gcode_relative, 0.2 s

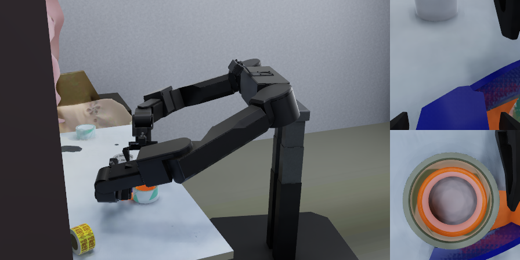R 548 69 103, 2 42 -91, 100 -5 0, 99. L 638 104 48, -15 -93 -34, -99 16 1, 63. Base. Camera 543 1593 796, -11 -93 -34, -99 12 0

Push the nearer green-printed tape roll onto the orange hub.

T1 G91 G1 X-2.3 Y-12.2 Z13.8 A0.0 B0.3 C0.1 S99.9
T2 G91 G1 X-1.6 Y2.5 Z3.6 A-0.1 B0.4 C-0.9 S63.8
